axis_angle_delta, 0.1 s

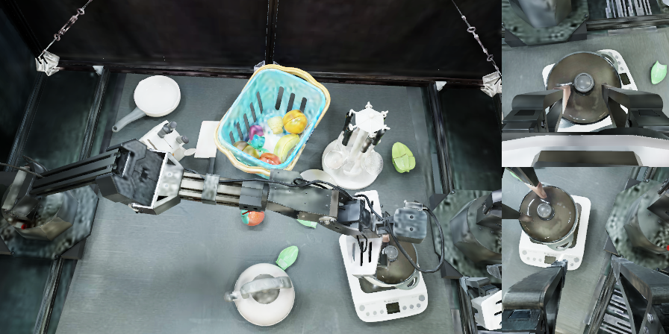R -132 -355 219, 54 21 -81, 37 -93 0, 44. L -71 -234 128, -8 -64 -76, -99 11 0, 39. Camera -301 15 917, 44 2 -90, 5 -100 1

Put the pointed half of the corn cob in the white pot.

right position: 0.0 0.0 0.0; rotation: -0.61 -0.61 0.50 0.1; gripper: 4.4
left position: -0.3 4.7 8.3; rotation: -0.99 0.11 -0.11 4.6; gripper: 4.0
